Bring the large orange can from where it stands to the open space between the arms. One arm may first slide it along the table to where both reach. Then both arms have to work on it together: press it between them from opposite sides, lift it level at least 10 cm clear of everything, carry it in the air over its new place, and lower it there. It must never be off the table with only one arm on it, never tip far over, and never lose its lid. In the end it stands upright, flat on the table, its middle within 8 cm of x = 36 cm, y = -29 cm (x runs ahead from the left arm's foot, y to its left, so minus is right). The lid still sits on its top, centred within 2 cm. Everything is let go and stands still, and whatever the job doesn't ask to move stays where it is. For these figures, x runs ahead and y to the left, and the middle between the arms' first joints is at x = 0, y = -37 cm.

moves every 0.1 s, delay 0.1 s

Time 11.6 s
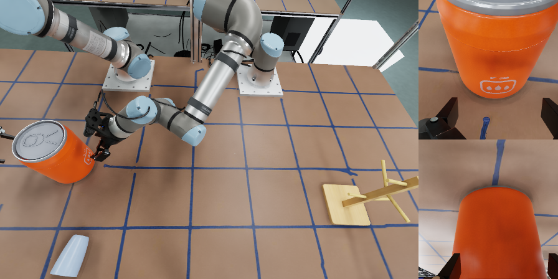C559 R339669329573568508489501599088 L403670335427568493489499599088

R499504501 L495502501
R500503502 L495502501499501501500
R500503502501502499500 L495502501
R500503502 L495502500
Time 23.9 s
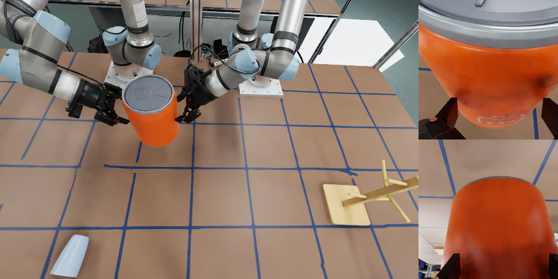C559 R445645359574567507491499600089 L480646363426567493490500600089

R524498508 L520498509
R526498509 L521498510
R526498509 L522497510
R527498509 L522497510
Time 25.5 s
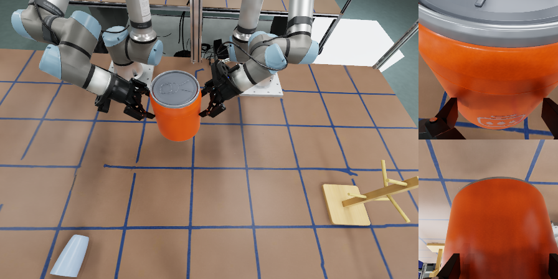C559 R465645366574567507491499600089 L500646370426567493490500600089

R524498508 L519499509
R525498508 L520499510
R526497509 L521499510
R526497509 L521499510
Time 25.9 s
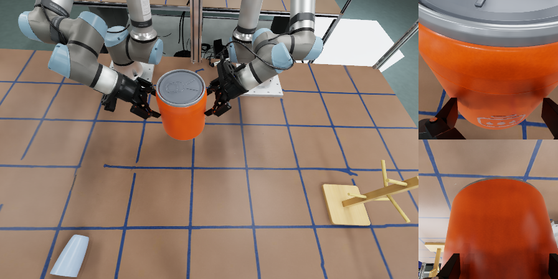C559 R470646368574567507491499600089 L505646371426567493490500600089

R526497509 L522498510
R522497507 L518498509
R522498507 L518499509
R522498507 L518500509
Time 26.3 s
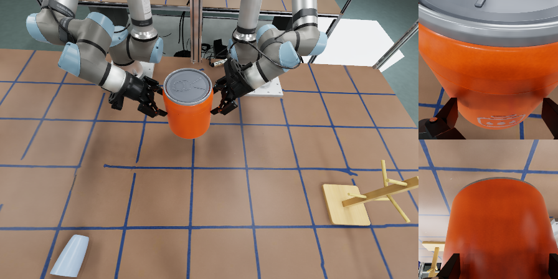C559 R476645370574567507491499600089 L511646373426567493490500600089

R524499508 L519500509
R525499508 L520501509
R526499508 L521501510
R526500509 L521501510
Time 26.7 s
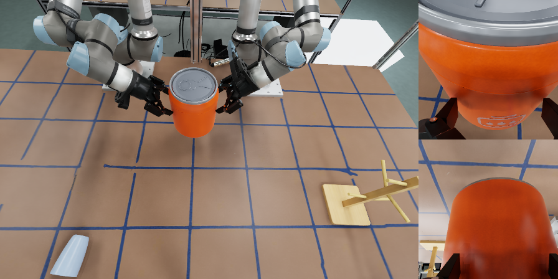C559 R481646371574567507491499600089 L516646375426567493490500600089

R526500509 L521501510
R522500507 L517501509
R521502507 L516504508
R520505507 L516507508
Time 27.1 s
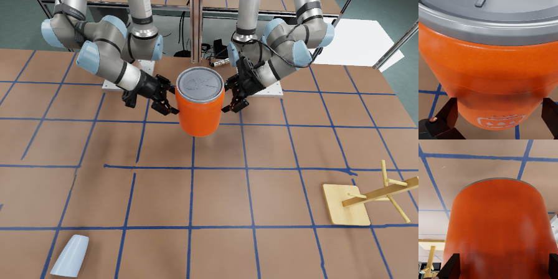C559 R486646373574567507491499600089 L521646376426567493490500600089

R521507507 L517509508
R522509507 L518511509
R522510507 L518512509
R522511507 L518513509
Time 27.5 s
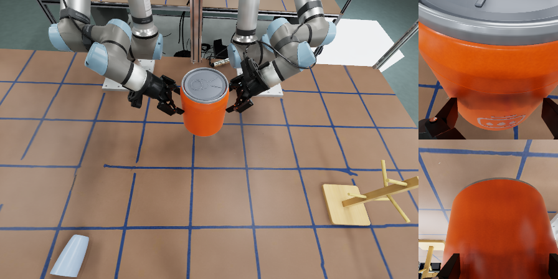C559 R490649374574567507491499600089 L525649378426567493490500600089

R522511508 L518513509
R518508506 L514511508
R515511505 L511513507
R512514504 L509516506
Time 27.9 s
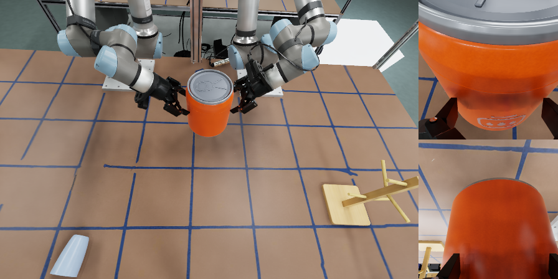C559 R495651376574567507491499600089 L530651379426567493490500600089

R511517504 L507519505
R510519503 L506522505
R510520503 L506523505
R510521503 L506524505
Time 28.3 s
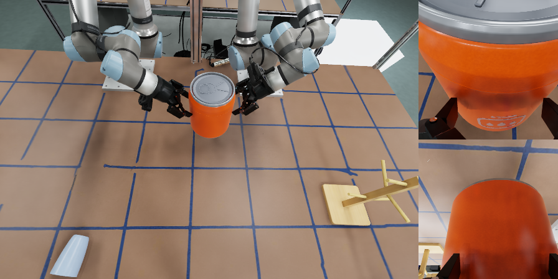C559 R497656376574567507491499600089 L532656380426567493490500600089

R510521503 L506524505
R508516503 L505520504
R506517502 L503520504
R505518502 L501521503
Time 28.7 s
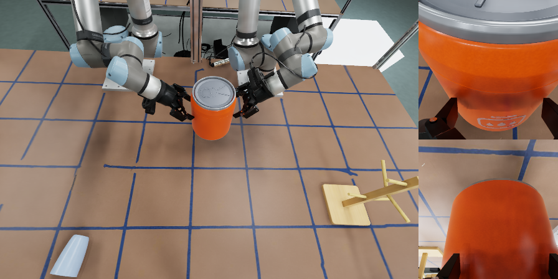C559 R498661377574567507491499600089 L533661380426567493490500600089

R504520501 L500523503
R503521501 L500524503
R503521501 L499524502
R502520501 L499523502
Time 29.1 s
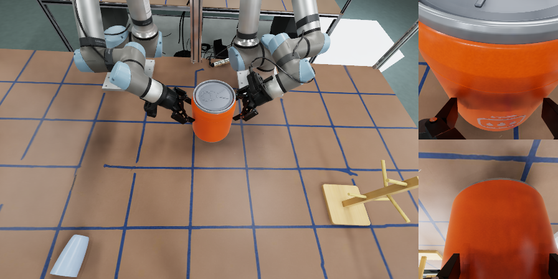C559 R499666377574567507491499600089 L534666380426567493490500600089

R502519501 L499522502
R502517501 L499520502
R502514501 L499516502
R502512501 L499515502
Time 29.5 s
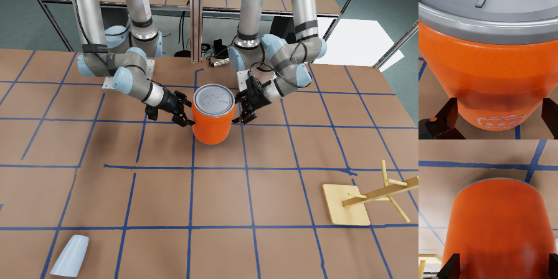C559 R499671377574567507491499600089 L534671380426567493490500600089

R502511501 L499514502
R502509501 L499511502
R503508500 L499510502
R503507500 L499509502
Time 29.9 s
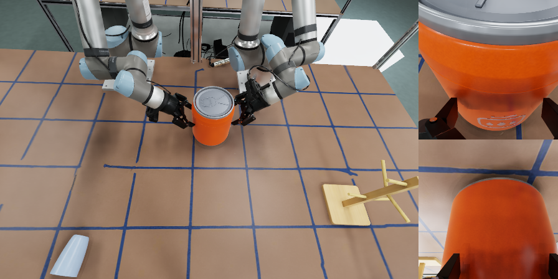C559 R499674377574567507491499600089 L534674380426567493490500600089

R503506500 L498509502
R502506501 L498508502
R502505501 L498507502
R502504501 L498506503
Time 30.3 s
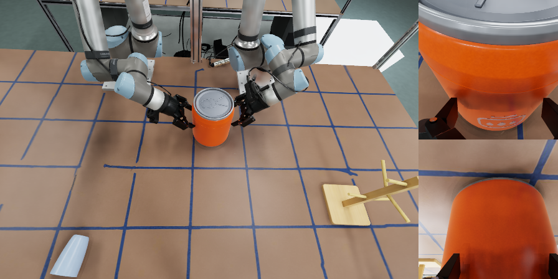C559 R499676377574567507491499600089 L534676380426567493490500600089

R495498500 L505500503
R488492499 L512494504
R488491499 L512493504
R489492499 L511494502
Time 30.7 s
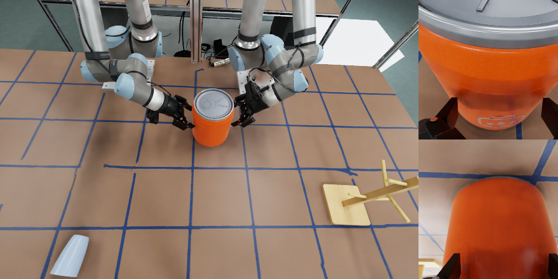C559 R498676377574567507491499600088 L535676381426567493491500600088

R494495500 L507496501
R498497500 L503499500
R500500500 L500500500
R500500500 L500500500
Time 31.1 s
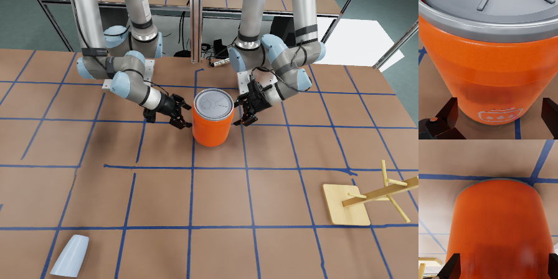C559 R496674377574567507491500600088 L536675381426567493491500600088

hold
hold
hold
hold
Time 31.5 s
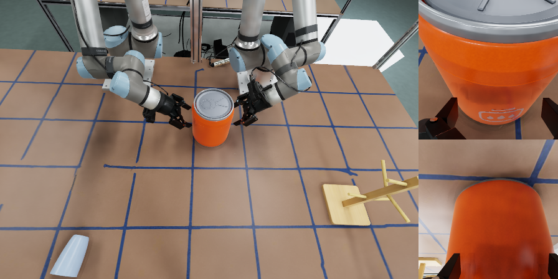C559 R495674377574567507491500600088 L536675381426567493490500600088

hold
hold
hold
hold
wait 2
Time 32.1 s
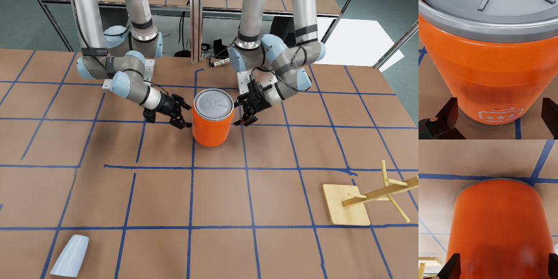C559 R496675377574567507491500600088 L536675381426567493490500600088

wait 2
R486488499 L514488501
R472476497 L528476503
R460464496 L540464503
R453456494 L546456504
